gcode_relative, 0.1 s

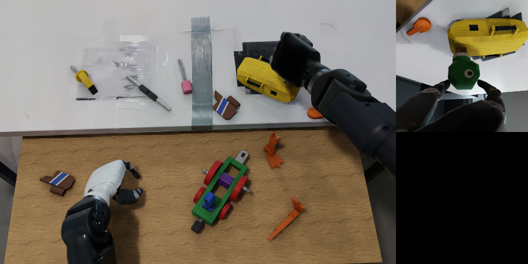R 660 -206 125, 59 -36 -72, 48 87 -4, 46, tips 0 96 172, 1 159 187, -13 98 116, -31 103 119, -51 105 116. L 425 130 -38, 21 -67 -71, 95 31 -1, 25, tips 37 92 174, 37 136 184, 37 94 119, 53 96 115, 70 102 112. Camera 126 -17 905, 42 2 -91, 4 -100 0

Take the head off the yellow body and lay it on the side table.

T1 G91 G1 X0.5 Y0.2 Z2.1 A0.1 B-0.4 C0.0 S0.0
T2 G91 G1 X0.0 Y0.0 Z0.0 A0.0 B0.0 C0.0 S29.8
